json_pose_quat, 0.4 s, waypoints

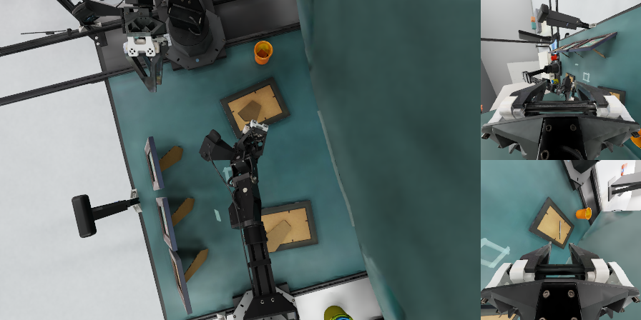R 95 108 139, 26 63 -73, 53 54 65, 40. L -87 225 364, -23 -84 -49, 3 50 -87, 64. Camera 36 2 940, 1 4 -100, 97 -26 0
{"right": {"position": [0.095, 0.108, 0.139], "rotation": [0.016, 0.309, 0.877, 0.368], "gripper": 0.040}, "left": {"position": [-0.087, 0.225, 0.364], "rotation": [0.092, -0.072, -0.860, 0.496], "gripper": 0.064}}

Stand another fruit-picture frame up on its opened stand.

{"right": {"position": [0.101, 0.157, 0.088], "rotation": [0.032, 0.328, 0.868, 0.370]}, "left": {"rotation": [0.092, -0.072, -0.861, 0.495], "gripper": 0.065}}
